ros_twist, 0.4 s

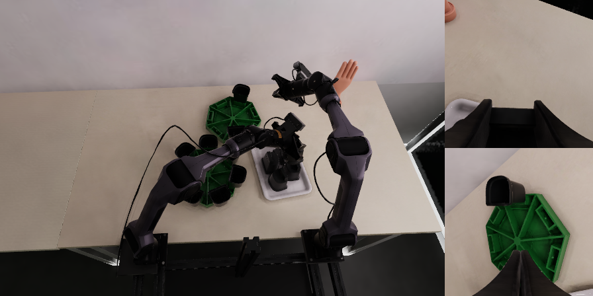R 531 -170 211, 46 48 -74, -28 -72 -64, 0. L 315 -228 202, 26 -76 -60, -92 -38 9, 39. Camera -178 41 1010, 50 0 -86, -1 -100 -1

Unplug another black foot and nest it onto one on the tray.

right_twist: {linear: {x: 0.002, y: -0.001, z: 0.001}, angular: {x: 0.00, y: -0.01, z: -0.01}}
right_gripper: {position: 0.000}
left_twist: {linear: {x: -0.021, y: -0.021, z: -0.011}, angular: {x: 0.06, y: -0.12, z: -0.22}}
left_gripper: {position: 0.027}
